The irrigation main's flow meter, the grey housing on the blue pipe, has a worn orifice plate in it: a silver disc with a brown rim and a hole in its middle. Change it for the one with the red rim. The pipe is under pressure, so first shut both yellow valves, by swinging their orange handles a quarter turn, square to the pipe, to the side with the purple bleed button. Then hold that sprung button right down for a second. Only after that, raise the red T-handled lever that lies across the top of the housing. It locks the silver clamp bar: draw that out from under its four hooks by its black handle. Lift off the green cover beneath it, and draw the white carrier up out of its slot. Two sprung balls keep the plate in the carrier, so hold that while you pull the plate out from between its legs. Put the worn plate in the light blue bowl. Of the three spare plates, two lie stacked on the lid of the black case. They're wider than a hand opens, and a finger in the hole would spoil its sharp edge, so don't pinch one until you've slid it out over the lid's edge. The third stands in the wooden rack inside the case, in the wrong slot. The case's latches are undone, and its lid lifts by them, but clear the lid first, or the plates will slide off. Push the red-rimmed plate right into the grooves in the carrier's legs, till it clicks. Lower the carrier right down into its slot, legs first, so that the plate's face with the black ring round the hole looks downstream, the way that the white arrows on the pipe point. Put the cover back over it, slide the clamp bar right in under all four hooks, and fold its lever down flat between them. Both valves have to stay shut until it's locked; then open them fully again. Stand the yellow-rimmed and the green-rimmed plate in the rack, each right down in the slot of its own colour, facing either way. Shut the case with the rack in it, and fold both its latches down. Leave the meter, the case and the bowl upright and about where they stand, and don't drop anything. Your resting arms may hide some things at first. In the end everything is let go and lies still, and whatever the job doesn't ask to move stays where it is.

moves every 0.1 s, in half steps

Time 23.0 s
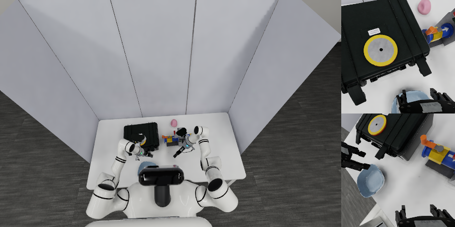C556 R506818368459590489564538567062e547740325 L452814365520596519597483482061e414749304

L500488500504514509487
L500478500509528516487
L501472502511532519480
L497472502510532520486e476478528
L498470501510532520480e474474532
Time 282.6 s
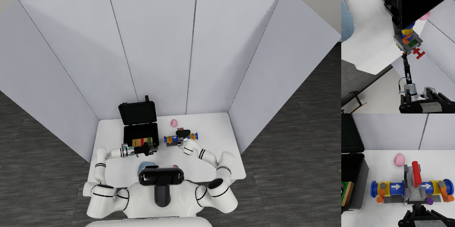C556 R516814391494586550599500512014e567736324 L470779366594525525494442581043e400748294

R497500512
R496500515
R497500510
hold
R498500501500500500517
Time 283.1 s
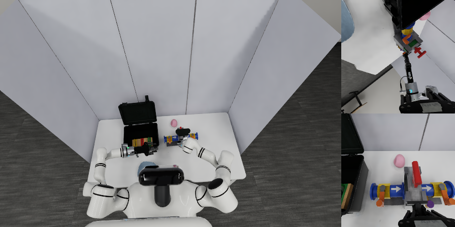C556 R516814393494586550599500512015e566736325 L470779366594525525494442581043e400748294

R498500501500500500517
R498500501500500500514
R500504497
hold
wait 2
R502490496
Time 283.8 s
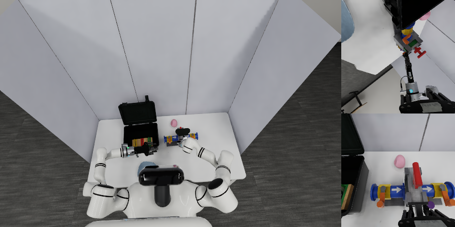C556 R516814393494586550599500512029e566735325 L470779366594525525494442581043e400748294

R501478494
R501470494
R502470496
R502472496
R501470494
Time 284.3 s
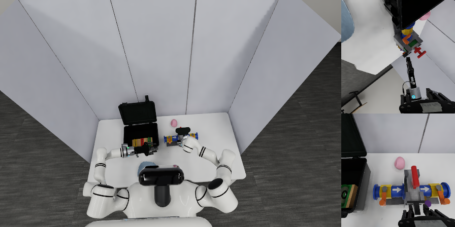C556 R516807392494586550599500512029e568734326 L470779366594525525494442581043e400748294

R500482497
R503494500
R503498500
hold
hold
R499482518e495486514
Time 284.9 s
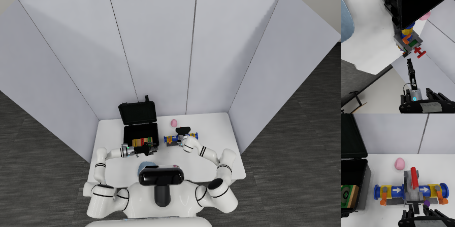C556 R516805392494586550599500512029e568732327 L470779366594525525494442581043e400748294

R493448552e483462537
R489436563e478454544
R492462536e486472525
R498490507
hold
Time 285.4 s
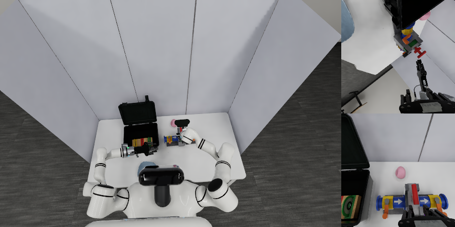C556 R514797400494586550599500512029e565727333 L470779366594525525494442581043e400748294

hold
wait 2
R501506504
R500512510
R498516514
R495516514
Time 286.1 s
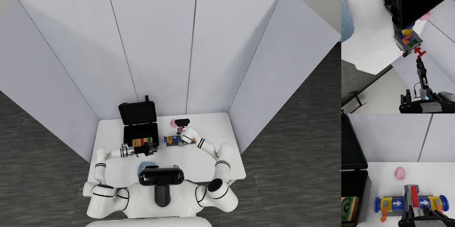C556 R514799402494586550599500512029e564727333 L470779366594525525494442581043e400748294

R495516514
R495516514
R495514511
R494512509
R496506505
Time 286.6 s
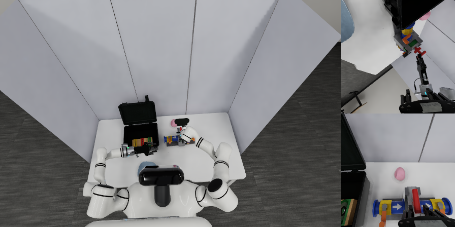C556 R514802406494586550599500512029e562727333 L470779366594525525494442581043e400748294

R496502501
R497500500500500500480
R497502500500500500480
R499502498500500500487
hold
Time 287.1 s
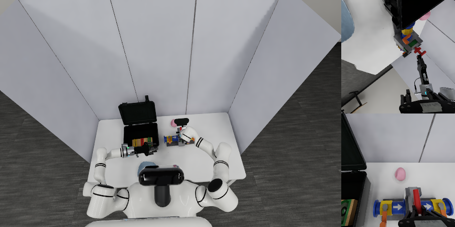C556 R514802406494586550599500512014e561727333 L470779366594525525494442581043e400748294

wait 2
R489502498499500498506
R478504497
R469508495
R472512496
R475514496
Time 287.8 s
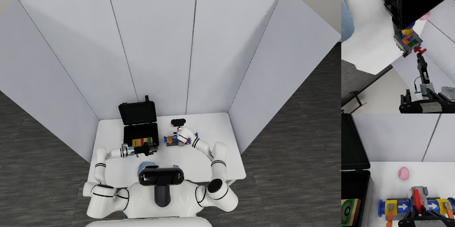C556 R508804405495586550599499512014e557728334 L470779366594525525494442581043e400748294

R476516495
R478520497
R480522497
R485524496
R486524498
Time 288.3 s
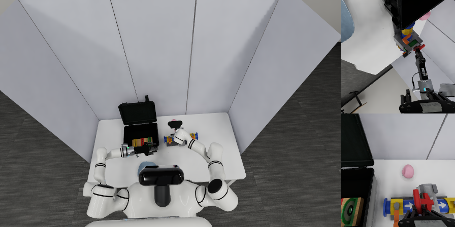C556 R503809404495586550599499512014e552730334 L470779366594525525494442581043e400748294

R489526498
R492526499
R496516498
R497510500
R497510500
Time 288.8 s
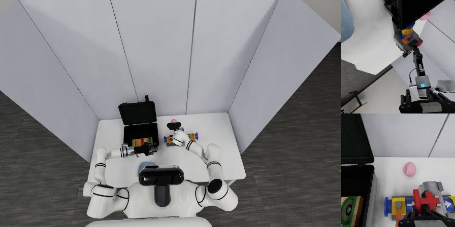C556 R502813404495586550599499512014e549731333 L470779366594525525494442581043e400748294

R499510498
R499508498
R500508500
R500508500e504492505
R500506500e505492506
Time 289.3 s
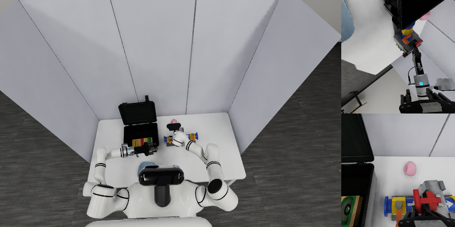C556 R502815404495586550599499512014e548731333 L470779366594525525494442581043e400748294

hold
R500502500500500503515
R500502500500500503515
R503500500500500500510
hold
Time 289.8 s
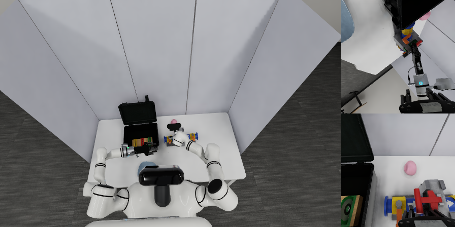C556 R502815404494587550599500512027e549731333 L470779366594525525494442581043e400748294

hold
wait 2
R499490498
R499482496
R502478496
R502478496
